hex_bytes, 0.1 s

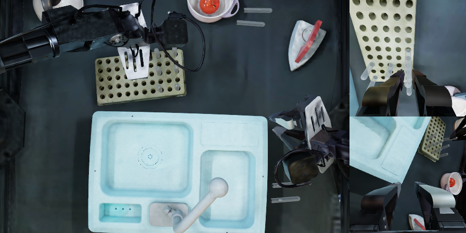R 208 707 11, -58 79 20, -35 -47 81, 24. L -70 782 179, 18 98 3, -13 0 99, 8. Camera 875, 0 100 4, 100 0 0

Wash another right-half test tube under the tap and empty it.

7F26AF7908A47D39169598018067FD800800800FFF
